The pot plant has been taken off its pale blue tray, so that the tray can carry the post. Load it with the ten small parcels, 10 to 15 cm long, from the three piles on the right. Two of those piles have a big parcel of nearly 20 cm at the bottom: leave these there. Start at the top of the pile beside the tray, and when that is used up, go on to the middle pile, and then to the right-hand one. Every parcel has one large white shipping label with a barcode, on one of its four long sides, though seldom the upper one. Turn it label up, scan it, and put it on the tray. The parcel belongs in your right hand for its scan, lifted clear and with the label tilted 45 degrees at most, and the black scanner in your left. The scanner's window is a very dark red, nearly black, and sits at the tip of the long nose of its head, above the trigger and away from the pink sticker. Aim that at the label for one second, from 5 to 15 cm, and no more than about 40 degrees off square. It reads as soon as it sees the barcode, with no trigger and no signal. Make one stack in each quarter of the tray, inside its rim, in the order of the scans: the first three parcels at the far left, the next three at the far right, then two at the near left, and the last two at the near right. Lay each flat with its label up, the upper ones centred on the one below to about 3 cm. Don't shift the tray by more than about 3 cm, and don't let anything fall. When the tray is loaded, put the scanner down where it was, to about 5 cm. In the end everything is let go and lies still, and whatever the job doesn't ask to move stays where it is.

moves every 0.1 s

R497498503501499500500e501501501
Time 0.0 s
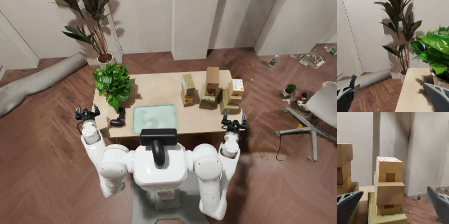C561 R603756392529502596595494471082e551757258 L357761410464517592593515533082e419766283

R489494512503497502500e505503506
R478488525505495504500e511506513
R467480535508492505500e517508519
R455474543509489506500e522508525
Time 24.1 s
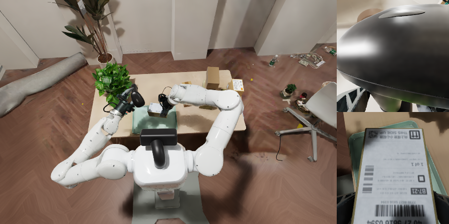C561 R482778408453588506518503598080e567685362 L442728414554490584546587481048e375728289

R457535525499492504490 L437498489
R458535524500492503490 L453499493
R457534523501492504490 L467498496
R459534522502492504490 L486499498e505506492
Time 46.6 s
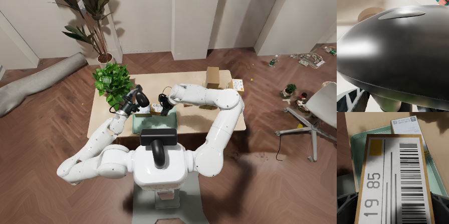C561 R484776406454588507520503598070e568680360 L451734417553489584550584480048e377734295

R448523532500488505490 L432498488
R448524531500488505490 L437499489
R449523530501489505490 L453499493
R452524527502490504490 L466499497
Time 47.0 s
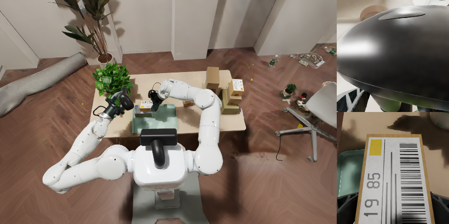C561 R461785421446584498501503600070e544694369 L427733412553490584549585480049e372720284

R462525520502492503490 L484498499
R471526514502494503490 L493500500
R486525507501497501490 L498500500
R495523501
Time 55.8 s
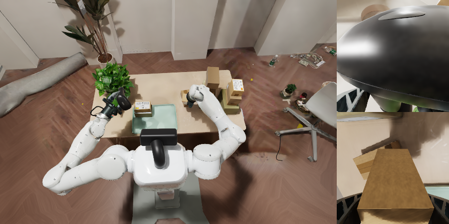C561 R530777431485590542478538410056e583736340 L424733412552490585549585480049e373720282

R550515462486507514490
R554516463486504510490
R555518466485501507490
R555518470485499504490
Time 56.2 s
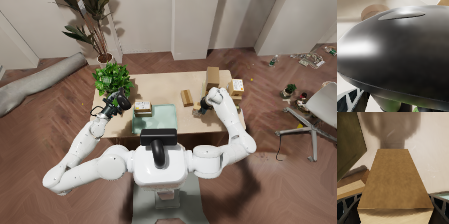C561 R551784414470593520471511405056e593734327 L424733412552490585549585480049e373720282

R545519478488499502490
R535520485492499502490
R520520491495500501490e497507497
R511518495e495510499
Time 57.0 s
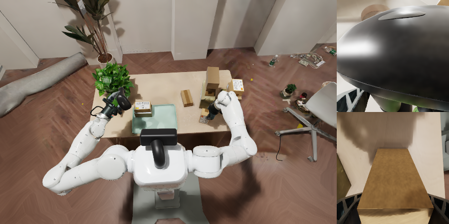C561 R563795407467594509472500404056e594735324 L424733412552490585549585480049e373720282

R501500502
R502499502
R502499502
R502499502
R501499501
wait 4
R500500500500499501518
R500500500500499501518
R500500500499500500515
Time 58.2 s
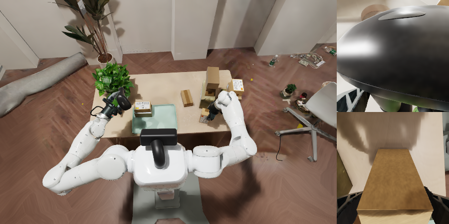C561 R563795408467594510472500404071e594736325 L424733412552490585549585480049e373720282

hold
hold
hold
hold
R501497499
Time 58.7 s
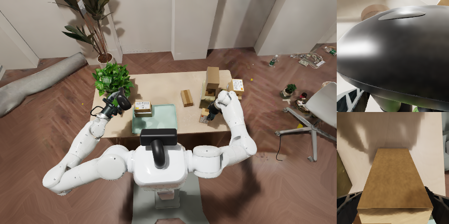C561 R563795408467594509472500404072e594735325 L424733412552490585549585480049e373720282

R502493499
R506484499
R509476500501501500500
R515471504507502494500
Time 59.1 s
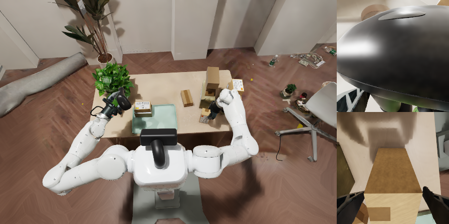C561 R565788408468594511472501404072e596733324 L424733412552490585549585480049e373720282

R518469507511502489500
R521472511519501481500
R522474516525501475500
R518479513527498471500
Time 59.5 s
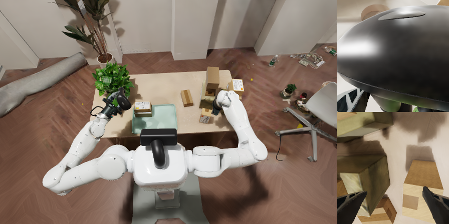C561 R573777414491593536473532409072e601727317 L424733412552490585549585480049e373720282

R514482513528495470500
R506487510527490470500
R502490509526487470500
R497496506523484470500
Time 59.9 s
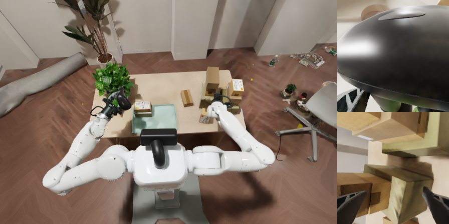C561 R577768423522560577512577437072e605722307 L424733412552490585549585480049e373720282

R494500504522482470500
R490502503520479470500e501500487
R488506501518478470500e500503490
R486509500516477470510
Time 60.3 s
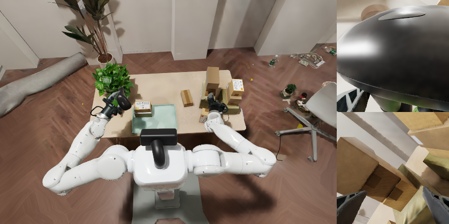C561 R573765426513521597562575475074e606721303 L424733412552490585549585480049e373720282

R484512500514477469510
R483510500513476468506
R482511500512475468500
R482509500511475468500
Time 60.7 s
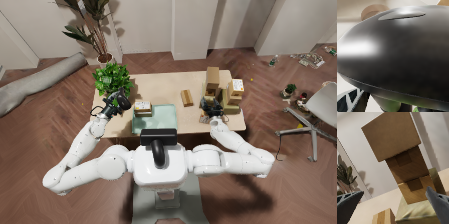C561 R564768425480502598591538517081e605722303 L424733412552490585549585480049e373720282

R481509499510476468500
R480509499509477467500
R479510498508477466500
R479509497508478466500
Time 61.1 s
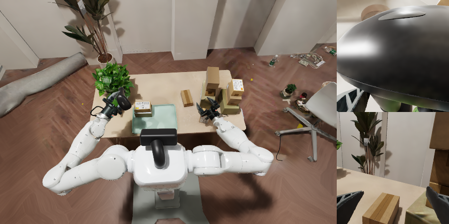C561 R554773423449508586585488552081e605723305 L424733412552490585549585480049e373720282

R480509496508478466500
R481509495507479466500
R482509494507480466500
R481508492507481465500
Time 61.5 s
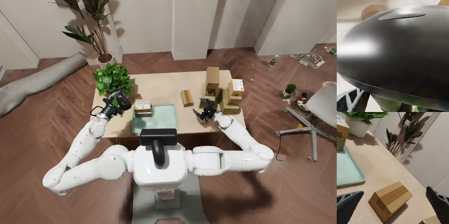C561 R545779420435531569548446570081e605721308 L424733412552490585549585480049e373720282

R481508491507481464500
R483507489508481463500
R485507488508482463500
R488507486508483463500
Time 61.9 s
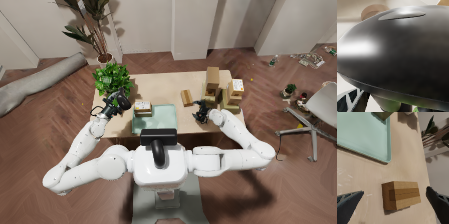C561 R540785415444560557492427568081e606718310 L424733412552490585549585480049e373720282

R490506485509484462500
R495505483509485462500
R497503481510485463500
R505502480511487462500
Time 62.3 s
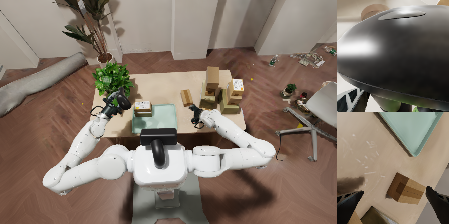C561 R540787409473576559439439550081e606717311 L424733412552490585549585480049e373720282

R510502478510489462500
R518499476511491462500
R524497475512491462500
R529498474511494466500
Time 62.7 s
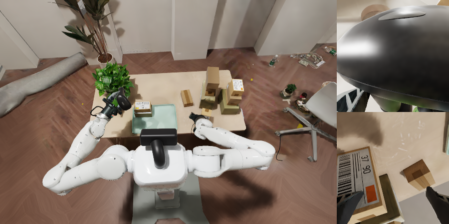C561 R550785401507569572408476532081e606717310 L424733412552490585549585480049e373720282

R531499475510496470500
R525501480506497479500
R517503485502499487500
R510501493501500493500
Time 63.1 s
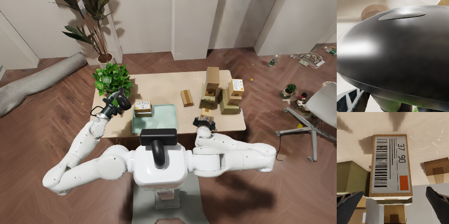C561 R559785395522557579404499528081e607716307 L424733412552490585549585480049e373720282

R503502496
R501501498
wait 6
R502502503
R503505507
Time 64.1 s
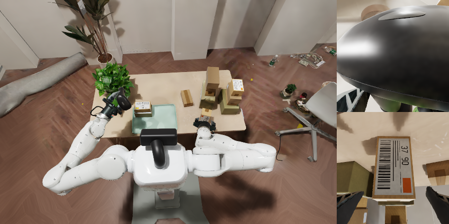C561 R560786395523557579404501528081e607716307 L424733412552490585549585480049e373720282

R505510514501499501500
R505512519
R507513521
R505513522
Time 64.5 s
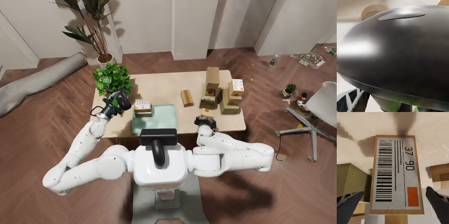C561 R562791402522557579404500527081e606719309 L424733412552490585549585480049e373720282

R504513521
R504512521
R503508516
R501504511
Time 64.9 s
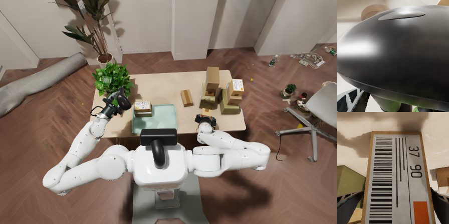C561 R564796408522557579404500527081e604723311 L424733412552490585549585480049e373720282

R500502506500500501460
R499500504500500501460
R499499503500500500460
R499499502501500500460
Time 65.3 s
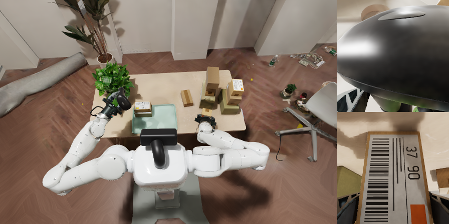C561 R564796409522557579404500527068e604724311 L424733412552490585549585480049e373720282

R499499502501500501460
hold
hold
hold
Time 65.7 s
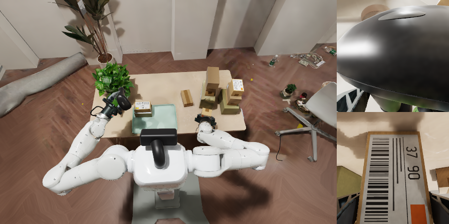C561 R564796409522557579404500527068e604724311 L424733412552490585549585480049e373720282

hold
R499496500
R499493500
R492486499498502506490
R487480499497503512490
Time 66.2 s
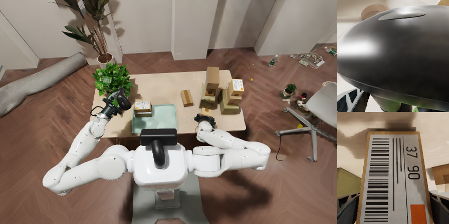C561 R562793408519561577404494529068e604722311 L424733412552490585549585480049e373720282

R475475500494504520490
R469476498490506526490
R464475499486505528490
R464478498482505528490
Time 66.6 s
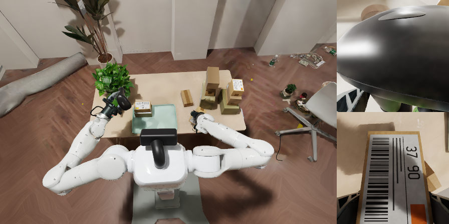C561 R548787405498579561415466541068e605719313 L424733412552490585549585480049e373720282

R467479500481504526490
R469483500479503525490
R470485499478504525490 L504500501
R469486499479506525490 L508500502
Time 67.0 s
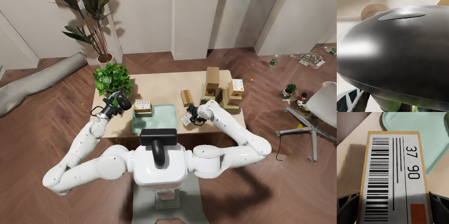C561 R534781402468589532434455560068e603721318 L425733412552490585549585480049e373720283

R467486498479510525490 L520499504
R465487497479513524490 L529499505
R463487497480518521490 L541499506
R463488496480521517490 L548500508
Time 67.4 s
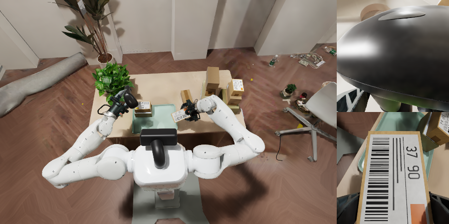C561 R520776400445582516466461585068e599727324 L436733416551489585549585481049e371720291

R463487494482524511490 L554500509
R466487494483526505490 L556500509
R466485494484525500490 L555498509
R468486496484525497490 L552497509
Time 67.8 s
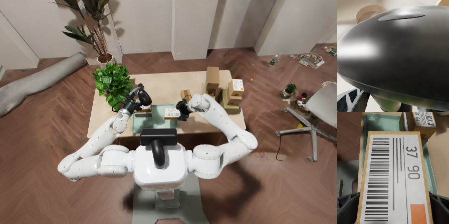C561 R508772398449584516506485599068e594730331 L457733420552490585549585480049e378735300

R470486496486521495490 L544497507
R478487498488519494490 L536497506
R487490501495510495490e509411534 L519498503
R503494506495513492490e507412526 L511499502
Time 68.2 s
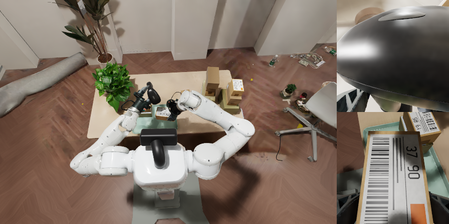C561 R496769394452587511519498598068e590721342 L469733422552490585550584480049e385745306

R510495508495515491490e500423521 L509500502
R511494509498511493490e498448513 L507500501
R508494508501505496490e498474505 L502500500
R503496505
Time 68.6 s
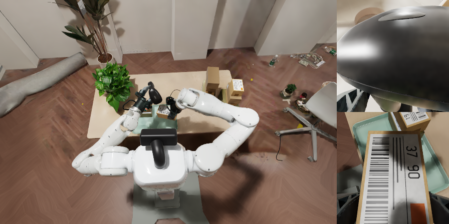C561 R499768396460591513531500595068e590702347 L471733422552490585550584480049e386746307

hold
hold
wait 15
R496501502500498502490 L492499499
R492502505501497505490 L483499497
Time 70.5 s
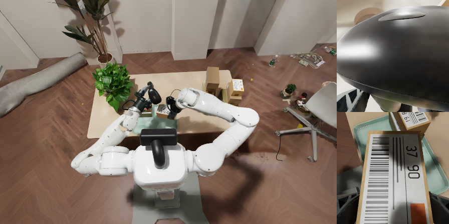C561 R498768397457589513530500596068e590702348 L469733422552490585549585480049e384743306

R483504512501494509490 L463497492
R475507517501492513490e490497510 L448496488
R466510523500491512490e479499521 L436496487
R460509527500491510490 L431495486
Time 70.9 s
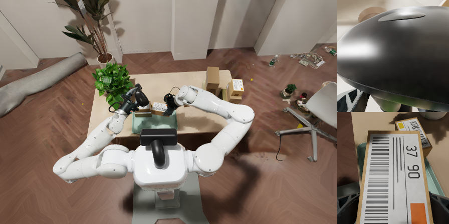C561 R486770405441580508518503598068e585702352 L447731417552489584551584480049e374727296

R453507529500491504490 L437497488
R471507515499495500490 L464499494
R466504515499495499490 L461497493
R460505523499494497490 L464496493
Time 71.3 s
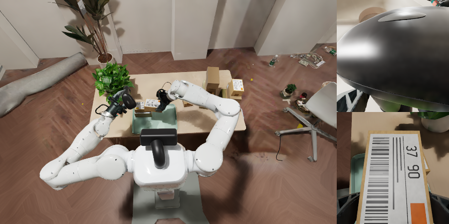C561 R473772414440580502510504599068e569703362 L430731413553490584549585479049e371716287

R449505527500491495490 L465497497
R453506524502491496490 L485497498
R458508523503491498490 L493499500
R470514515502493500490
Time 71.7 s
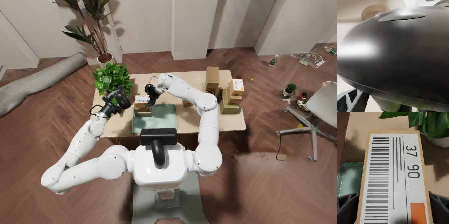C561 R456775424443582497497501600068e546703369 L424730412552490585549585480049e372718282

R479519510502495500490
R490520503
R494518499
R497512497
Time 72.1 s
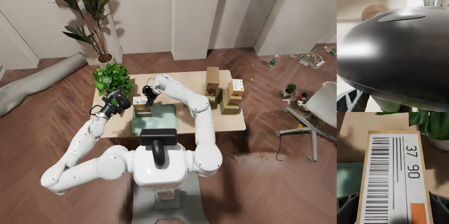C561 R453781426443582497494500600068e538707370 L424730412552490585549585480049e372718282

R498508498
R498504498
R498503498
R498502498
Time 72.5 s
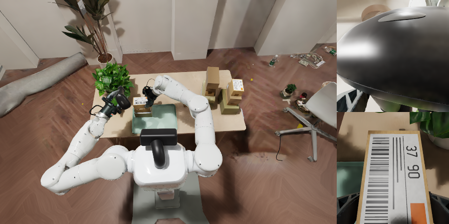C561 R453782426443582497494500600068e537708370 L424730412552490585549585480049e372718282

R498502498
R498502498
R498501499
R498501499
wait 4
